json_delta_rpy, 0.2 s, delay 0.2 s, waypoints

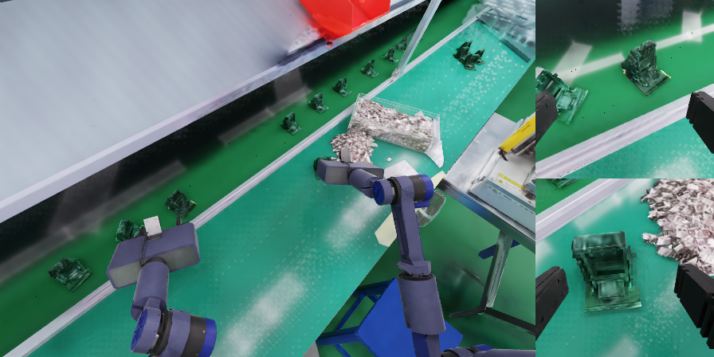R 662 -319 77, 75 -7 -66, -12 -99 -3, 57. L 492 164 122, 80 16 -58, 20 -98 1, 72. Base. Head -8 55. Camera 219 -11 678, 56 -13 -82, -14 -99 6

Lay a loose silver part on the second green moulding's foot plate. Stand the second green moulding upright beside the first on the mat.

{"right": {"position": {"x": -2.2, "y": -15.8, "z": 6.0}, "rotation": {"roll": 2.7, "pitch": 4.1, "yaw": -4.7}, "grip": 0.63}, "left": {"position": {"x": 18.4, "y": -12.7, "z": 0.0}, "rotation": {"roll": 0.1, "pitch": -0.3, "yaw": 6.3}}, "base": {"forward": 0.0, "left": -0.1, "turn_left": 0.0}, "head": {"pan": 0.0, "tilt": -0.1}}
